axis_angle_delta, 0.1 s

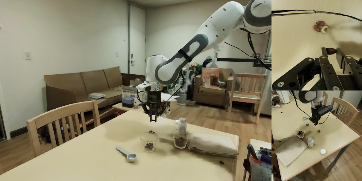R 601 2 100, 0 1 -100, -96 -27 0, 23. Camera 226 758 471, 53 -81 -24, -84 -55 0

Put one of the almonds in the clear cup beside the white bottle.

position: -4.5 0.3 1.3; rotation: -0.05 -0.01 -1.00 13.6; gripper: 0.0
